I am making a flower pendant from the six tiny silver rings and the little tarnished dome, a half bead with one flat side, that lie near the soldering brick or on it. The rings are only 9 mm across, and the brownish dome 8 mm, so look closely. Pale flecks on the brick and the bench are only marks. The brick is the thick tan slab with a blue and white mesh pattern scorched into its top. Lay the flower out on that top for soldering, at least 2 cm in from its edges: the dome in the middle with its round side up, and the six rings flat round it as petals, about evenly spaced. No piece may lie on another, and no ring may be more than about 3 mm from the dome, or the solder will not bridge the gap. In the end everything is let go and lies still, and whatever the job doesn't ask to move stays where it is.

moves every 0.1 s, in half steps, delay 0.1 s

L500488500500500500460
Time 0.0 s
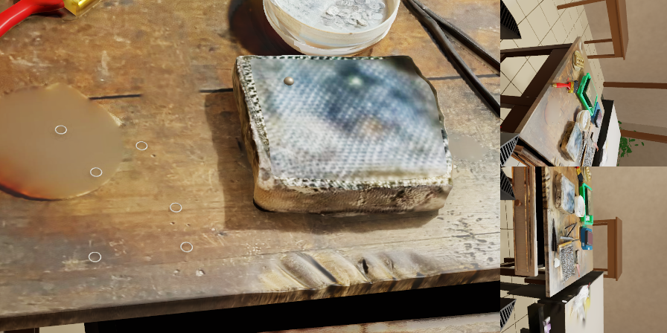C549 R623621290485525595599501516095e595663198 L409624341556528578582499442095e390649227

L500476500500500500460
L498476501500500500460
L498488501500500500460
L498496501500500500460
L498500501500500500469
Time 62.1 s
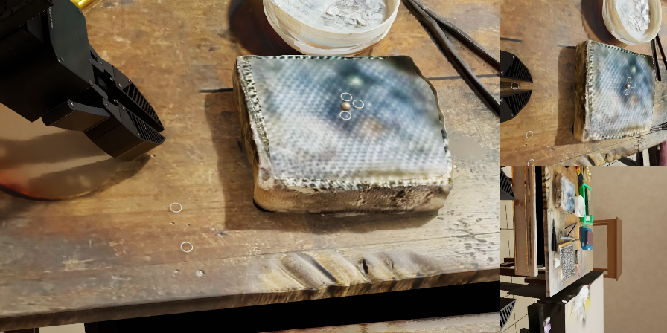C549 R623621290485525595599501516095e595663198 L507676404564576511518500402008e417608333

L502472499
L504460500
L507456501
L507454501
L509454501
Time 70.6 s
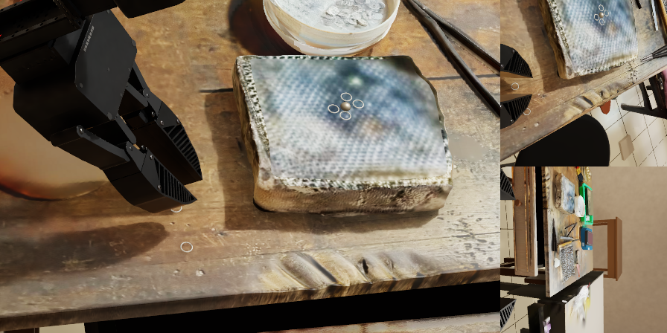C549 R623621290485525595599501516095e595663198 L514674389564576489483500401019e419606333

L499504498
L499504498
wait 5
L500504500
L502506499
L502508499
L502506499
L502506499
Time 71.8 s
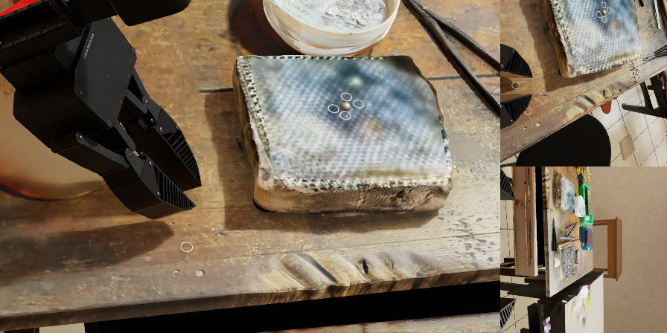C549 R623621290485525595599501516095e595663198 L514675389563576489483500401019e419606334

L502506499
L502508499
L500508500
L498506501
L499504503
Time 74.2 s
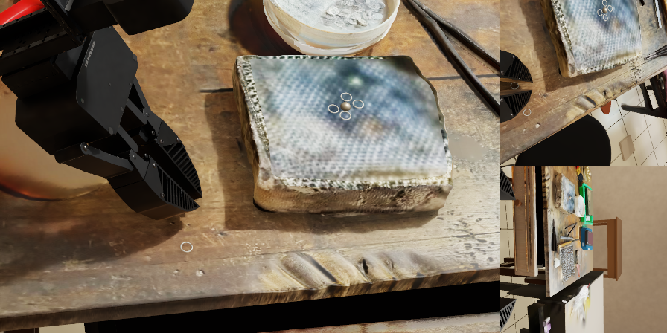C549 R623621290485525595599501516095e595663198 L514676389564576489483500401008e419607334

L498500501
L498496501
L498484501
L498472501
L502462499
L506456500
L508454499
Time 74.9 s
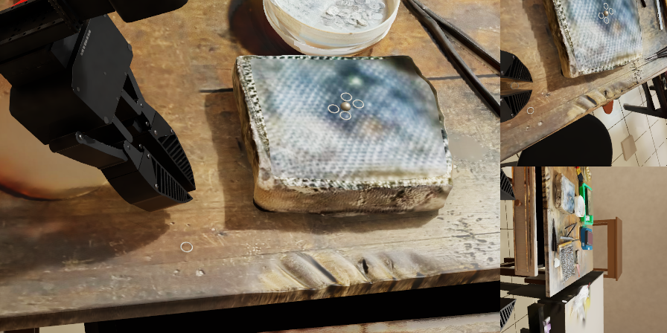C549 R623621290485525595599501516095e595663198 L513674389563577489484499401008e419605333

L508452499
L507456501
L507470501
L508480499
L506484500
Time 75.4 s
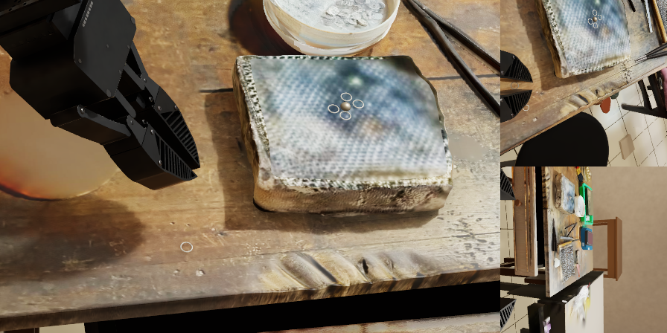C549 R623621290485525595599501516095e595663198 L513668389563577489484499401008e418603333

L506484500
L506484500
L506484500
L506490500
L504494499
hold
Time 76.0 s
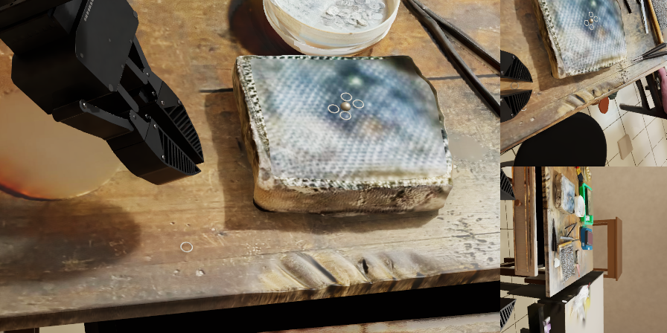C549 R623621290485525595599501516095e595663198 L513666389563577489483500401008e418602333

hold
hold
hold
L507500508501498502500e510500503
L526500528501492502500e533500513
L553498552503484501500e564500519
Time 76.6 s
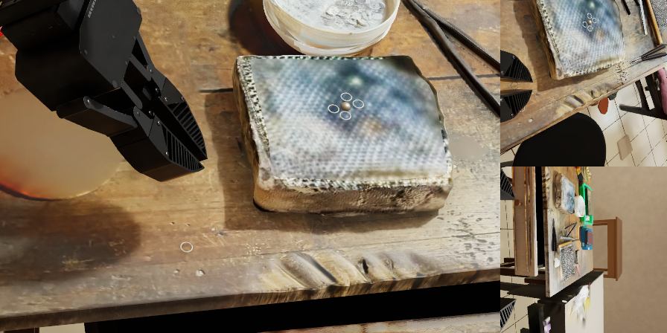C549 R623621290485525595599501516095e595663198 L515666390563577490485500401008e421602333

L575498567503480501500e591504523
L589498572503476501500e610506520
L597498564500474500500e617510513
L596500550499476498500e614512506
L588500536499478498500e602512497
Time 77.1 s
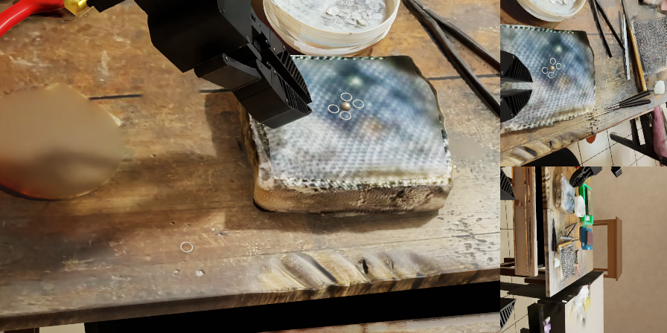C549 R623621290485525595599501516095e595663198 L536665405564577503504501400008e444603338

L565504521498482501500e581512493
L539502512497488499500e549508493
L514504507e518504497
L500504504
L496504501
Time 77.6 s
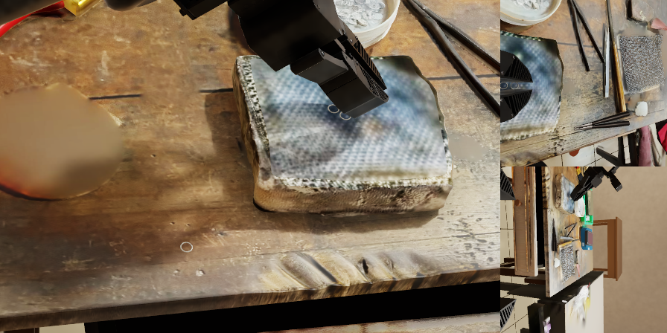C549 R623621290485525595599501516095e595663198 L548665409564576509514499401008e459605337

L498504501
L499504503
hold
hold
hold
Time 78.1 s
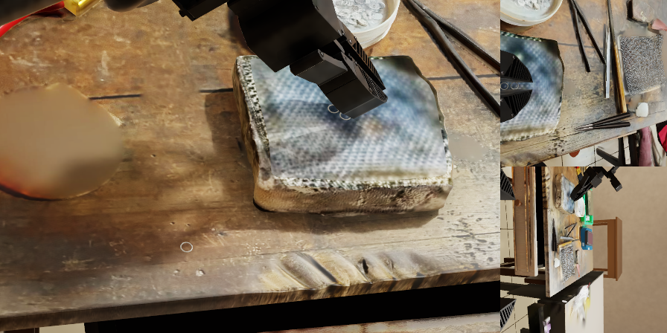C549 R623621290485525595599501516095e595663198 L548665409564576509515499401008e459605337

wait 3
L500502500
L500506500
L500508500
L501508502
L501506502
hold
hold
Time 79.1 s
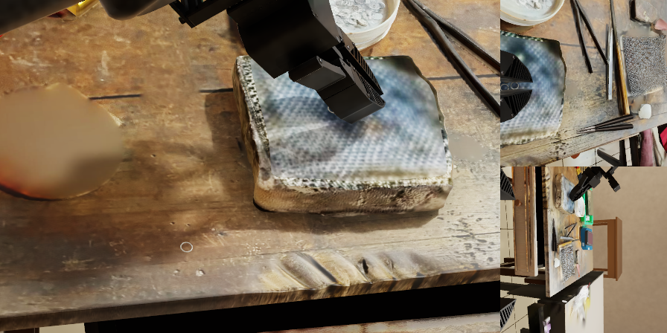C549 R623621290485525595599501516095e595663198 L548667409564577509515500401008e460606337

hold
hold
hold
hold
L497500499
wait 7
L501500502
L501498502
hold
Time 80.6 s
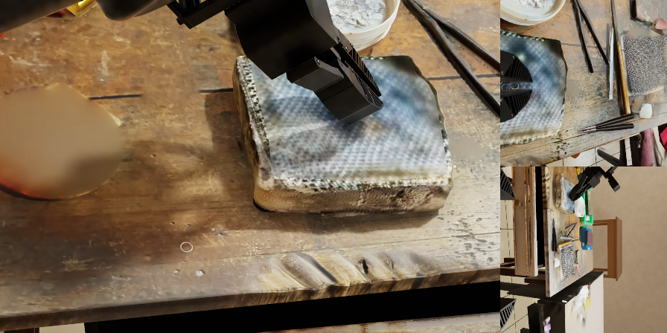C549 R623621290485525595599501516095e595663198 L548667409564577509515500401008e459606337

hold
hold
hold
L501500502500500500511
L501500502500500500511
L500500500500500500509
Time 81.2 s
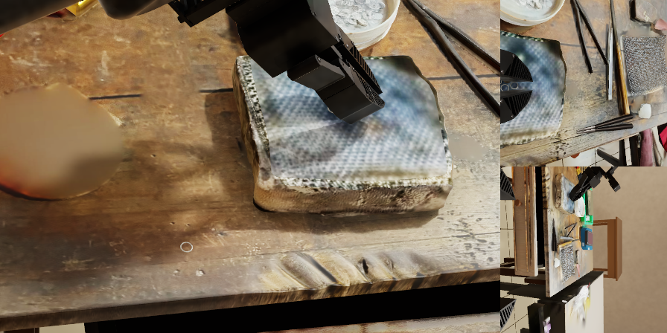C549 R623621290485525595599501516095e595663198 L548667410564577509515500401012e460606337

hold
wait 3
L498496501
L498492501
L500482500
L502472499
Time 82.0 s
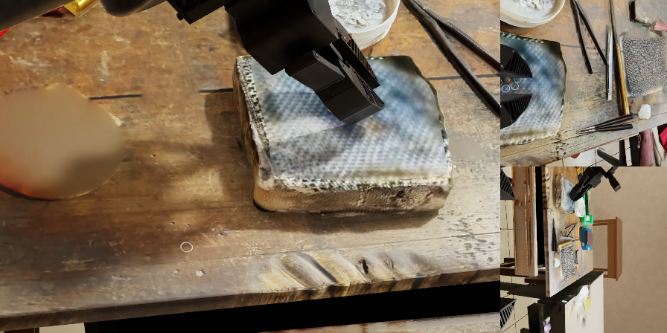C549 R623621290485525595599501516095e595663198 L548666410564577509515500401018e460606337

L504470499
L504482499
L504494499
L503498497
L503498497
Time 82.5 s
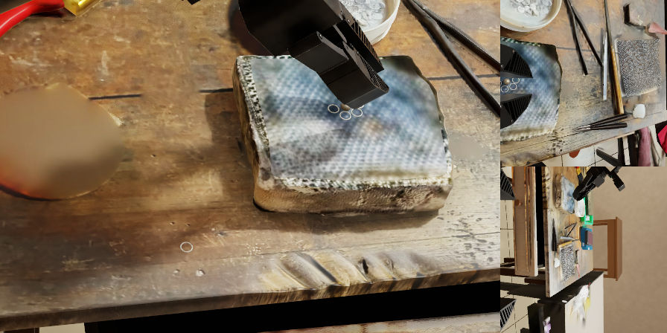C549 R623621290485525595599501516095e595663198 L547662410564577509515500401018e460604336

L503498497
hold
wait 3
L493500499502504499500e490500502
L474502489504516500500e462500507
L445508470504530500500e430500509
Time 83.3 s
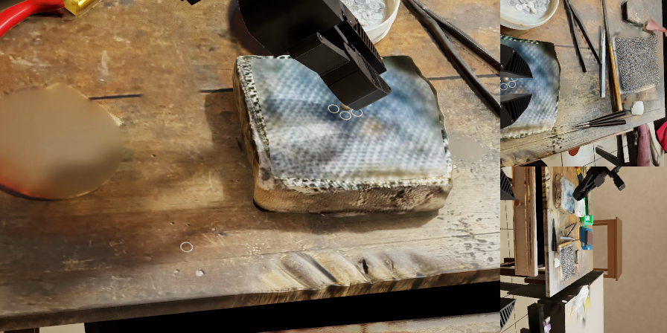C549 R623621290485525595599501516095e595663198 L547661409564576508511500401018e456603337

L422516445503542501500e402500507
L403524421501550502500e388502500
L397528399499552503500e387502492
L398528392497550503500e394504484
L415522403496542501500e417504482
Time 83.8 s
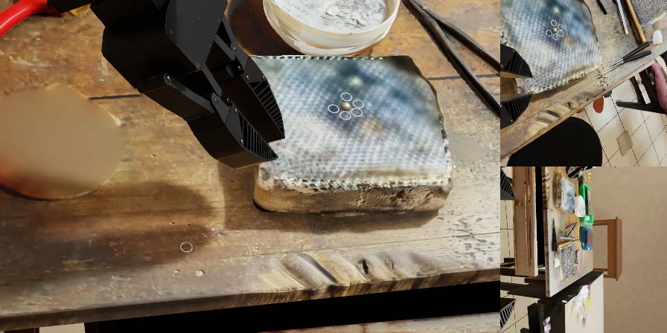C549 R623621290485525595599501516095e595663198 L525665391562576483471502404018e433604337

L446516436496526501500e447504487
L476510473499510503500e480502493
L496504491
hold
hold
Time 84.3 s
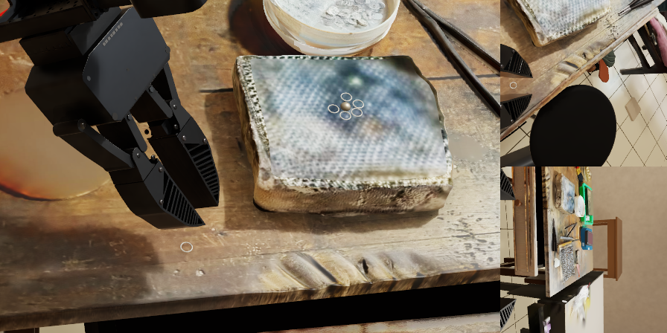C549 R623621290485525595599501516095e595663198 L516668380558577472457500410018e423604335

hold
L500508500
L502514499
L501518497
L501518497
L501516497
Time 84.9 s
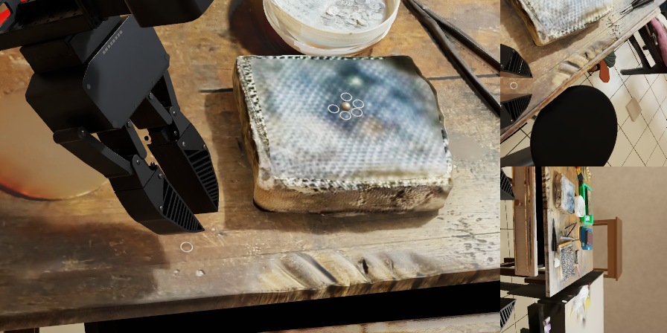C549 R623621290485525595599501516095e595663198 L516670380558577472457500410018e423605335

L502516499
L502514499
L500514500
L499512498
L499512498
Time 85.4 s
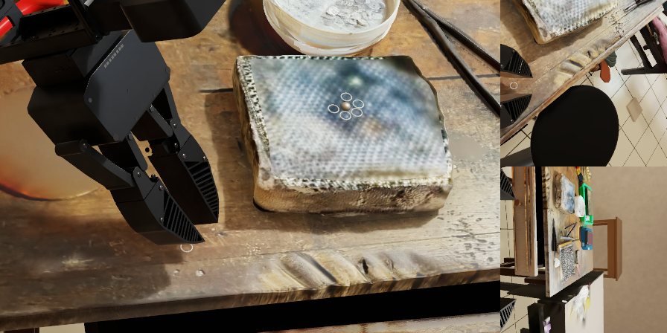C549 R623621290485525595599501516095e595663198 L516673380558577472457500410018e423606335

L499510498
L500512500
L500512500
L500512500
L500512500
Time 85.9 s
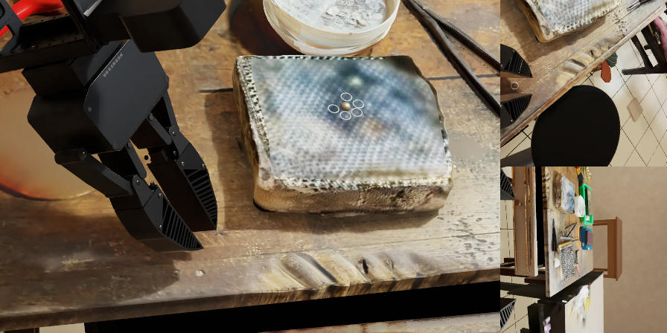C549 R623621290485525595599501516095e595663198 L516675380558577472457500410018e423607335

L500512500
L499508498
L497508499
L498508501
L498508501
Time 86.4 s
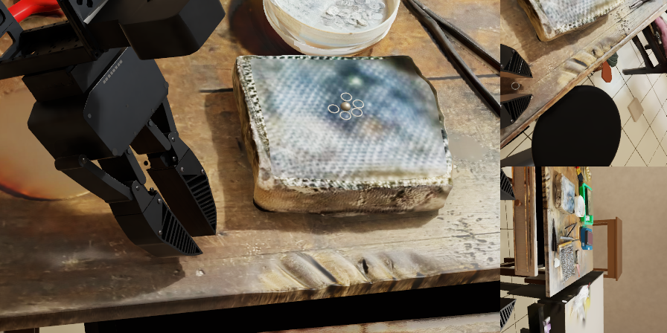C549 R623621290485525595599501516095e595663198 L516676380558577472457500410018e424608335

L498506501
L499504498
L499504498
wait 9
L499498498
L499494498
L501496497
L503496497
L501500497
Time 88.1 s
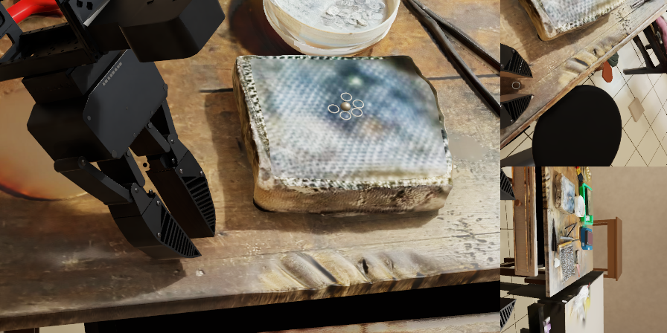C549 R623621290485525595599501516095e595663198 L516676379558577472457500410019e424608335

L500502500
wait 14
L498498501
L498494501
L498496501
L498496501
